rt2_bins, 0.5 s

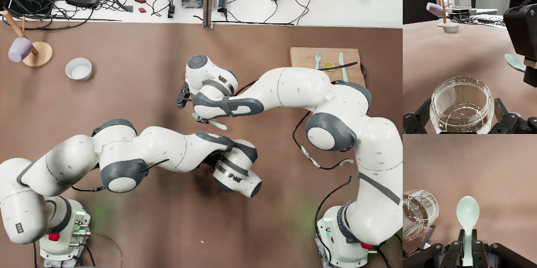R 407 -5 75, -13 -10 -99, 95 -31 -9, 12. L 311 50 45, 64 67 -38, 72 -69 -1, 87. Camera -175 9 1277, 39 1 -92, 2 -100 0

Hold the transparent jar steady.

0 122 133 137 137 129 138 255 128 128 128 128 128 128 0
